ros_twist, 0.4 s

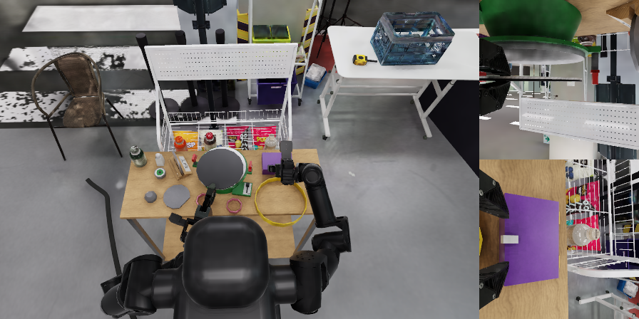R 571 -239 193, 61 -1 -79, -1 -100 1, 58. L 456 63 228, 96 -28 0, 0 0 100, 6. Camera -147 -31 1361, 54 -1 -84, -2 -100 1

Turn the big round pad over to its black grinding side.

right_twist: {linear: {x: 0.000, y: 0.000, z: 0.000}, angular: {x: 0.00, y: 0.00, z: 0.00}}
right_gripper: {position: 0.057}
left_twist: {linear: {x: -0.011, y: 0.004, z: -0.045}, angular: {x: 0.00, y: 0.00, z: 0.00}}
left_gripper: {position: 0.000}
